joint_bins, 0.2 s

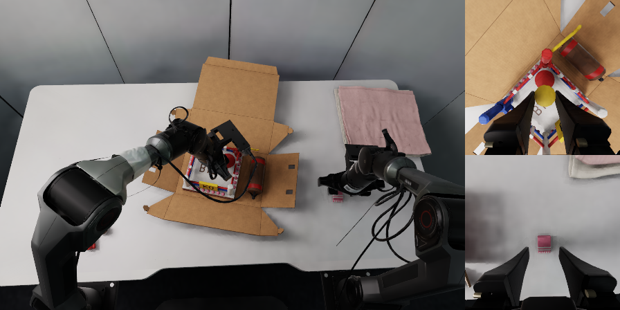R joints -5 100 -42 -2 36 1, 259 -333 39, 2 -1 -100, -8 -100 1, 55. L joints -37 120 -79 -12 36 28, 348 2 68, 17 -29 -94, -84 -54 2, 37. Camera 6 3 859, 41 -5 -91, -4 -100 3

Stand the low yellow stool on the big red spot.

128 133 130 128 122 128 142 126 133 126 130 124 125 59
